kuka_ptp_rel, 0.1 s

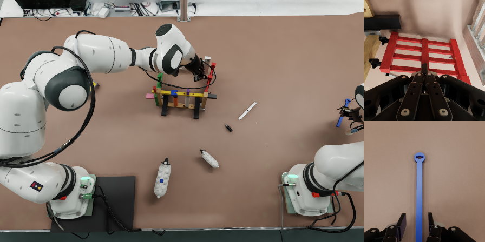R joints -18 10 -12 -151 122 178 -120, 296 -791 51, 29 -18 -94, -53 -85 0, 38. L joints -29 44 -23 -91 -17 151 -111, 487 -88 120, -6 -52 -85, 99 -13 1, 0. Camera -85 30 1055, 34 0 -94, -1 -100 0

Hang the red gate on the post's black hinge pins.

L: PTP_REL {A1 0.01, A2 0.01, A3 -0.04, A4 0.03, A5 0.05, A6 0.00, A7 -0.05}
